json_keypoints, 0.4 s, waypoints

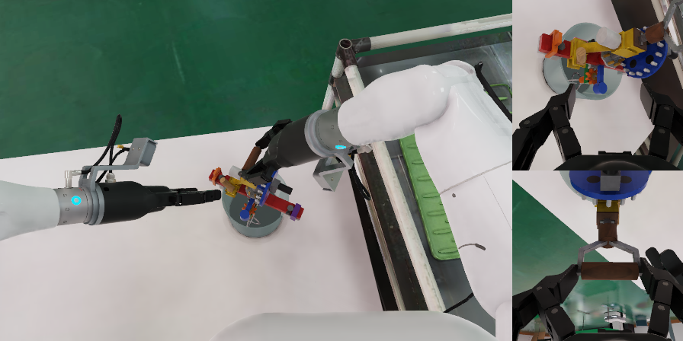R 572 11 309, 21 47 -86, -91 41 1, 64. L 524 104 247, 33 -68 -65, -28 -73 62, 69. Camera 235 -3 1037, 40 1 -92, 2 -100 0
{"right": {"points": [546.9, -45.7, 412.3, 609.9, -6.4, 309.2, 533.8, 28.3, 309.8]}, "left": {"points": [485.1, 185.7, 325.1, 511.5, 71.1, 274.6, 536.8, 136.0, 219.1]}}

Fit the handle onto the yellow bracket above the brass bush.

{"right": {"points": [546.4, -45.2, 407.3, 590.5, 2.6, 304.2, 552.1, 20.1, 304.5]}, "left": {"points": [485.0, 185.7, 325.0, 511.4, 71.0, 274.7, 536.9, 136.2, 219.0]}}
